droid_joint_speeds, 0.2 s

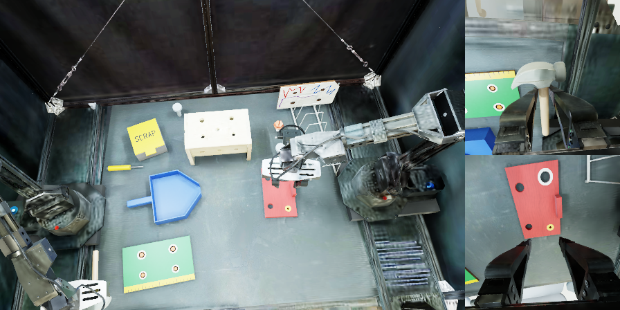R joints -3 -9 34 1 66 96, 6 -188 122, -1 -2 -100, -15 -99 2, 40. L joints -65 -9 43 -1 54 19, -233 359 77, -3 0 -100, -9 100 1, 15. Camera -287 -20 983, 42 -2 -91, -9 -100 -2

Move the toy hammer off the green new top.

[0.29, 0.19, -0.06, -0.02, -0.12, -0.11, 0.31, -0.03, 0.13, 0.10, -0.03, -0.21, 0.20, 1.00]
